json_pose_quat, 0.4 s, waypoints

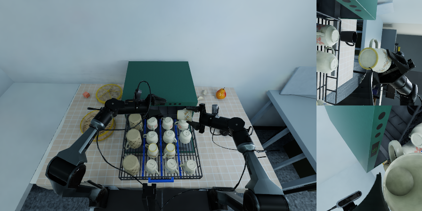R 318 -146 303, 54 71 -45, -56 -9 -82, 64. L 322 0 364, 29 -91 -30, 9 -29 95, 76. Camera -97 12 897, 62 0 -78, 2 -100 2
{"right": {"position": [0.318, -0.146, 0.303], "rotation": [0.521, -0.737, 0.427, -0.067], "gripper": 0.064}, "left": {"position": [0.322, 0.000, 0.364], "rotation": [0.585, 0.797, 0.122, 0.090], "gripper": 0.076}}

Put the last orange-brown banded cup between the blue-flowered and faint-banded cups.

{"right": {"position": [0.322, -0.091, 0.337], "rotation": [0.615, -0.555, 0.538, 0.155], "gripper": 0.053}, "left": {"position": [0.318, 0.001, 0.363], "rotation": [0.586, 0.797, 0.121, 0.080], "gripper": 0.077}}
